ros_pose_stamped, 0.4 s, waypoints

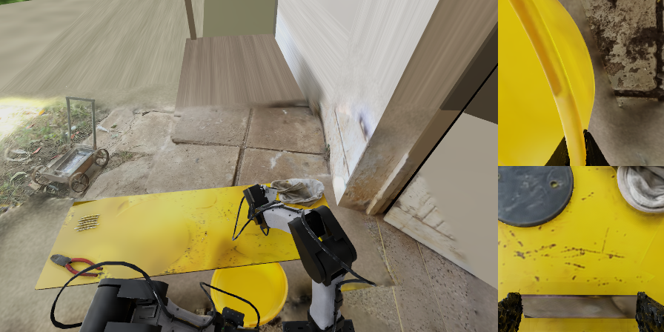R 405 -104 38, 57 -16 -81, -26 -97 1, 78. L 53 17 -34, 39 -20 -90, -84 31 -44, 8. Camera -101 -18 868, 67 -2 -74, -3 -100 0
right_pose: {position: {x: 0.4052, y: -0.1043, z: 0.0376}, orientation: {x: 0.942, y: -0.122, z: 0.308, w: 0.047}}
right_gripper: {position: 0.0775}
left_pose: {position: {x: 0.0527, y: 0.0169, z: -0.0342}, orientation: {x: -0.554, y: 0.801, z: -0.199, w: 0.109}}
left_gripper: {position: 0.0079}

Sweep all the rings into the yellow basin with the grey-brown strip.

right_pose: {position: {x: 0.3852, y: -0.1053, z: 0.0134}, orientation: {x: 0.942, y: -0.126, z: 0.308, w: 0.048}}
right_gripper: {position: 0.0373}
left_pose: {position: {x: 0.0527, y: 0.0168, z: -0.0342}, orientation: {x: -0.554, y: 0.801, z: -0.199, w: 0.109}}
left_gripper: {position: 0.0000}
